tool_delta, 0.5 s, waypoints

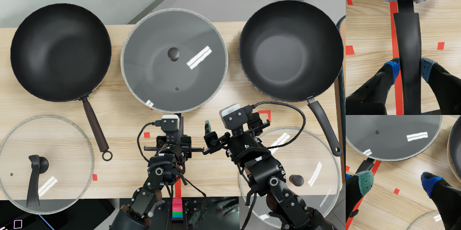R 112 635 50, -28 73 62, 91 0 42, 66. L 6 760 -4, 19 91 37, 98 -20 -1, 28. Camera 851, -2 100 9, 100 2 0

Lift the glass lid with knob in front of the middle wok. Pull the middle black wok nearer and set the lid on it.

R471506473495502505499 L534490504504509498472
